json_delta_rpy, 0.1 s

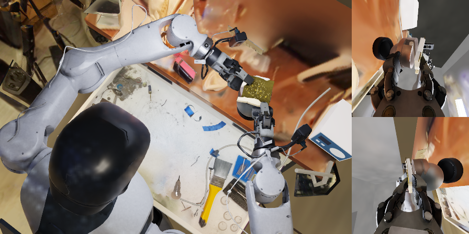R 500 -218 451, 84 52 -17, -14 -10 -99, 10. L 542 -135 428, 2 -96 -26, 0 -26 96, 47. Camera 37 -237 1659, 23 16 -96, 58 -81 0

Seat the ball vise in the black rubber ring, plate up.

{"right": {"position": {"x": 1.2, "y": -0.5, "z": -0.3}, "rotation": {"roll": -0.3, "pitch": 0.0, "yaw": -0.4}, "grip": 0.00}, "left": {"position": {"x": 1.4, "y": -0.7, "z": -0.4}, "grip": 0.01}}
